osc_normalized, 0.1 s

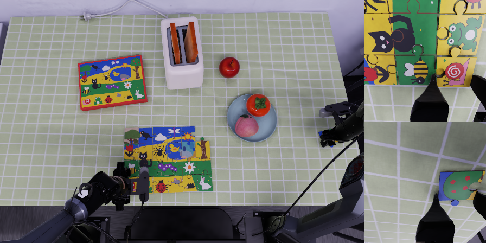R 280 -538 13, -21 -4 -98, 20 -98 0, 55. L 143 186 14, 0 0 -100, -100 -1 0, 55. Camera 149 -3 848, 25 -1 -97, -2 -100 0

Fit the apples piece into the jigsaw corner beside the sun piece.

[0.000, 0.000, 0.000, 0.000, 0.000, 0.000, 0.03, 0.000, 0.000, 0.000, 0.000, 0.000, 0.000, 0.03]
